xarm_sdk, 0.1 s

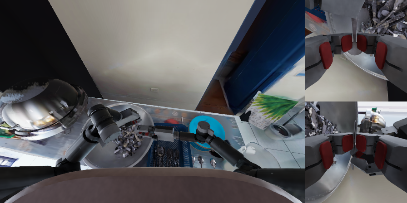R 376 122 214, 20 96 -18, 2 18 98, 5. L 446 126 205, 39 -17 -91, -26 92 -29, 8. Base. Head 0 50. Camera 78 0 888, 63 0 -77, 0 -100 0
right.set_servo_cartesian([375.9, 122.3, 214.3, 100.4, 1.0, 168.3])
right.set_gripper_position(39)
left.set_servo_cartesian([445.7, 126.4, 204.6, -162.4, 18.2, -158.8])
left.set_gripper_position(68)
base.move(0.0, 0.0, 0.0)
head.move(0.0, 50.3)

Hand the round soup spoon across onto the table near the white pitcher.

right.set_servo_cartesian([376.0, 122.4, 214.4, 100.4, 0.9, 168.3])
right.set_gripper_position(36)
left.set_servo_cartesian([446.3, 128.0, 204.6, -162.3, 18.6, -158.7])
left.set_gripper_position(82)
